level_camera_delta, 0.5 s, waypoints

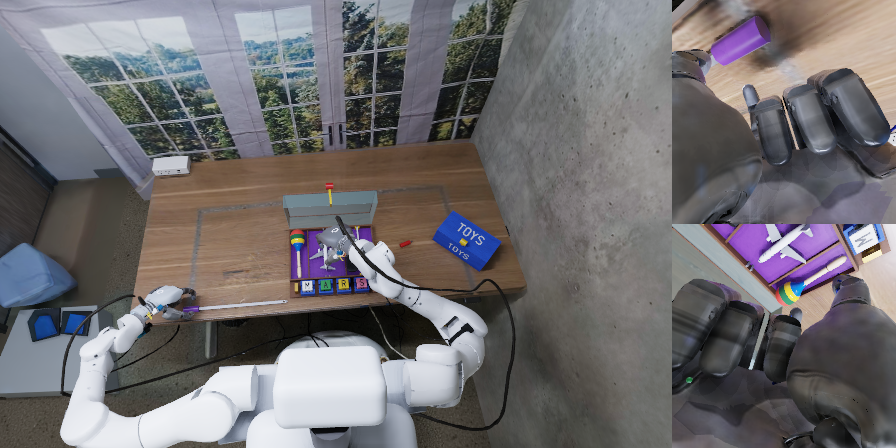R -29 1109 538, -8 100 1, 27 3 -96, 43, tips -48 -141 243, -45 -194 243, -15 -141 140, 8 -146 132, 23 -149 128. L -508 1306 430, 21 98 2, -10 0 99, 40, tips -65 136 233, -65 186 233, -27 144 136, -6 144 133, 13 147 129. Camera 1353, 0 86 51, 100 0 0

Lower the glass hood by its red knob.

R502416580525455483503i500500500 L500501499500500500499t500500500i500501500r500500500l500500500
